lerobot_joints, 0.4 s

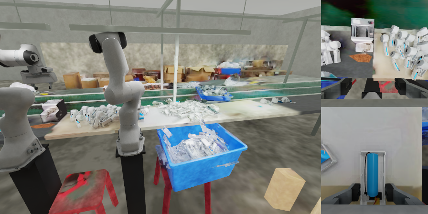R joints 41 20 -31 -163 86 171 60, 277 -355 26, -1 -1 -100, -100 0 1, 41. L joints 0 -38 1 -158 -1 120 44, 336 298 314, 1 -2 -100, 3 -100 2, 78. Camera -804 -339 559, 91 -19 -37, -20 -98 0
{"right_j1.pos": 40.9, "right_j2.pos": 19.9, "right_j3.pos": -31.0, "right_j4.pos": -162.5, "right_j5.pos": 85.8, "right_j6.pos": 170.6, "right_j7.pos": 60.5, "right_grip.pos": 52, "left_j1.pos": -0.4, "left_j2.pos": -37.9, "left_j3.pos": 0.6, "left_j4.pos": -157.5, "left_j5.pos": -1.1, "left_j6.pos": 120.3, "left_j7.pos": 44.2, "left_grip.pos": 100}

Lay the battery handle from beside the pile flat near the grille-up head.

{"right_j1.pos": 39.7, "right_j2.pos": 23.3, "right_j3.pos": -29.5, "right_j4.pos": -160.2, "right_j5.pos": 92.1, "right_j6.pos": 169.5, "right_j7.pos": 55.0, "right_grip.pos": 46, "left_j1.pos": -0.4, "left_j2.pos": -37.9, "left_j3.pos": 0.6, "left_j4.pos": -157.5, "left_j5.pos": -1.1, "left_j6.pos": 120.3, "left_j7.pos": 44.2, "left_grip.pos": 100}
